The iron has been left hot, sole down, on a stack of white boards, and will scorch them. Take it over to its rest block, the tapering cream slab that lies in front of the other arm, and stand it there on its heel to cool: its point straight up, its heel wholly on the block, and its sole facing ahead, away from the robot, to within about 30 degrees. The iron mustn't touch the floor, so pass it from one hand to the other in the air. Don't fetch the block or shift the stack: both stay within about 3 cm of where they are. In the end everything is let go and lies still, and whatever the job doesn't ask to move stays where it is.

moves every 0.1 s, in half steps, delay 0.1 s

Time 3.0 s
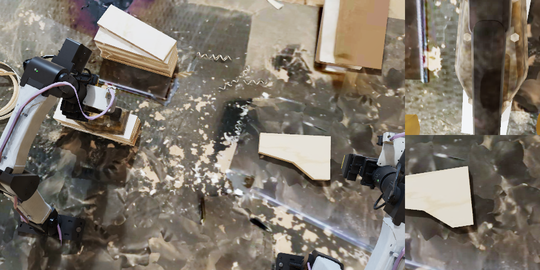C575 R604734295508587548598501483094 L423752340511599511481513403071

L502512498496500500500
L504526496490502503500
L505550493484502506500
L507574489477502508500
L507578491481502508500
L508566497488500503500
L508544501
L507528505
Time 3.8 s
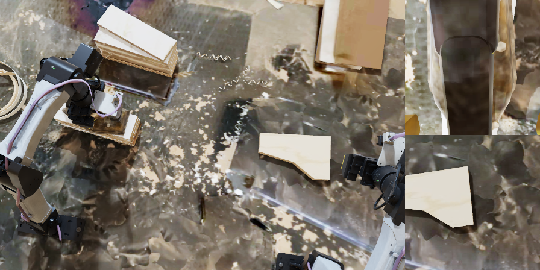C575 R604734295508587548598501483094 L423764338505600498480500402071

L507514505502500496460
L506506503502500496460
L506502501502500498460
L504502500502500498468
L504502496500500498475
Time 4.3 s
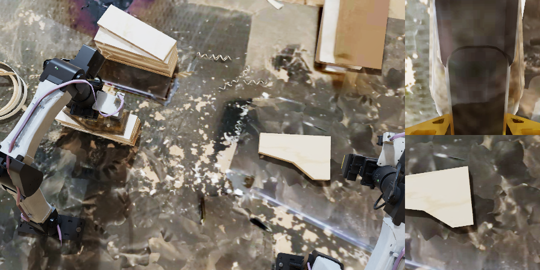C575 R604734295508587548598501483094 L424767339506600499480500402026

L504502496500500498475
L504502498500500498475
L504502498
L504502498
L504502498
L504502498
